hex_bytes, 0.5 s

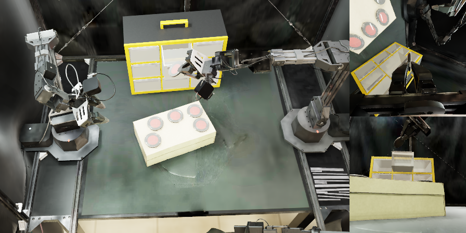R 25 937 819, -75 59 30, -63 -78 -3, 11. L -233 1000 682, 68 72 17, -27 2 96, 61. Camera 1264, 0 83 56, 100 0 0

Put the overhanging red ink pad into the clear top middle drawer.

5558588D994989878EFFF7FC7FF800800800800000
